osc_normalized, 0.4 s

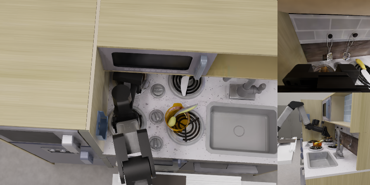R 540 79 68, 96 -13 -26, -13 -99 1, 24. Camera 91 35 1475, 26 1 -97, 6 -100 0

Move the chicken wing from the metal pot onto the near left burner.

[-0.018, -0.002, 0.065, -0.026, -0.119, 0.039, 0.45]
